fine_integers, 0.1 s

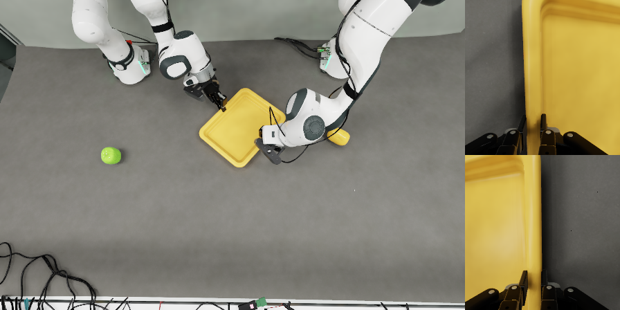R 237 -50 35, 28 32 -91, -60 -68 -42, 19. L 404 136 33, -29 -31 -91, -60 -68 42, 19. Camera 797 37 934, -34 -4 -94, 0 100 -4
23694,-4973,3539,-25467,9675,-2189,1920,40433,13600,3281,25509,-9630,-2251,1934

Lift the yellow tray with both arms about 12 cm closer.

23711,-5314,3329,-25453,9779,-2129,34,40751,13085,3174,25438,-9814,-2248,40
